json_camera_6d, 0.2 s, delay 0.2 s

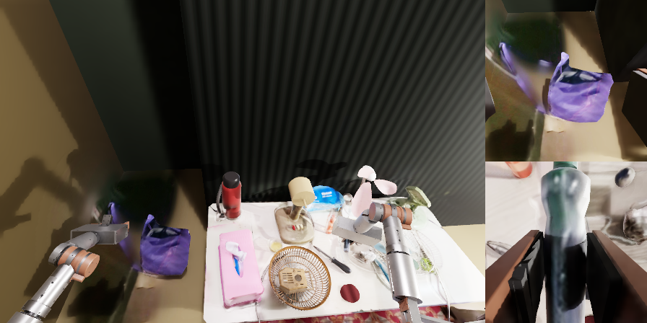R 417 312 920, 8 57 82, 93 25 -26, 22. L -483 245 884, -3 1 100, 100 1 3, 72. Base. Camera 939, 2 -75 -66
{"right": {"position": [0.417, 0.312, 0.920], "rotation": [0.354, -0.781, 0.514, 0.932, 0.250, -0.263], "gripper": 0.022}, "left": {"position": [-0.483, 0.245, 0.884], "rotation": [0.013, -1.000, 0.012, 0.999, 0.013, 0.035], "gripper": 0.072}, "base": [0.000, 0.000, 0.000]}

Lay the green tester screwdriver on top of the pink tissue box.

{"right": {"position": [0.340, 0.310, 0.855], "rotation": [0.268, -0.801, 0.536, 0.962, 0.195, -0.189], "gripper": 0.011}, "left": {"position": [-0.483, 0.245, 0.884], "rotation": [0.013, -1.000, 0.011, 0.999, 0.014, 0.034], "gripper": 0.072}, "base": [0.000, 0.000, -0.001]}
